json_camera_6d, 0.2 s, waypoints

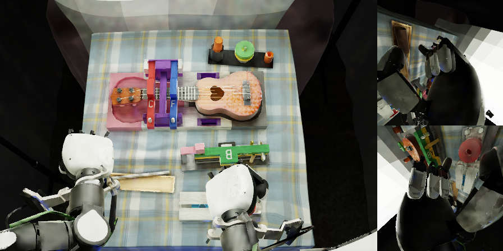R 113 156 802, 2 35 94, 20 92 -35, 59, tips 40 117 72, 44 35 86, 26 79 3, 39 82 -12, 57 74 -22. L -202 104 849, 3 34 94, -11 -93 34, 34, tips 23 -102 81, 24 -46 86, 19 -76 14, 35 -76 4, 52 -75 -7. Camera 869, -3 -34 -94
{"right": {"position": [0.113, 0.156, 0.802], "rotation": [0.980, -0.195, 0.047, 0.199, 0.917, -0.346], "gripper": 0.059, "thumb": [0.040, 0.117, 0.072], "index": [0.044, 0.035, 0.086], "middle": [0.026, 0.079, 0.003], "ring": [0.039, 0.082, -0.012], "little": [0.057, 0.074, -0.022]}, "left": {"position": [-0.202, 0.104, 0.849], "rotation": [-0.993, 0.117, -0.010, -0.114, -0.933, 0.340], "gripper": 0.034, "thumb": [0.023, -0.102, 0.081], "index": [0.024, -0.046, 0.086], "middle": [0.019, -0.076, 0.014], "ring": [0.035, -0.076, 0.004], "little": [0.052, -0.075, -0.007]}}

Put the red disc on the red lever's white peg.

{"right": {"position": [0.121, 0.160, 0.827], "rotation": [0.981, -0.192, 0.038, 0.193, 0.918, -0.347], "gripper": 0.064, "thumb": [0.040, 0.115, 0.072], "index": [0.044, 0.036, 0.086], "middle": [0.026, 0.079, 0.003], "ring": [0.039, 0.082, -0.012], "little": [0.057, 0.074, -0.022]}, "left": {"position": [-0.198, 0.116, 0.871], "rotation": [-0.994, 0.112, -0.013, -0.109, -0.933, 0.342], "gripper": 0.030, "thumb": [0.023, -0.103, 0.081], "index": [0.024, -0.046, 0.086], "middle": [0.019, -0.076, 0.014], "ring": [0.035, -0.076, 0.004], "little": [0.052, -0.075, -0.007]}}
